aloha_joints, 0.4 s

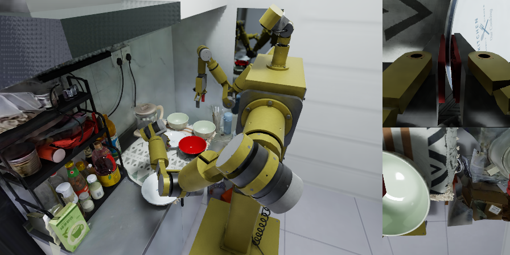R joints -57 85 -108 115 24 -143 -146, 416 -425 171, 0 1 -100, -2 -100 -1, 83. L joints -122 -105 143 -62 -42 58 -53, 496 -99 33, 6 -67 -74, 7 -73 68, 4. Camera 9 740 830, 31 -76 -56, -93 -38 0
[-2.138, -1.830, 2.496, -1.089, -0.729, 1.011, -0.920, 0.05, -0.995, 1.479, -1.878, 2.010, 0.428, -2.496, -2.552, 1.00]

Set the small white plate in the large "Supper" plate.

[-2.192, -1.827, 2.476, -1.090, -0.757, 1.057, -0.926, 0.00, -0.995, 1.479, -1.878, 2.010, 0.428, -2.496, -2.552, 1.00]
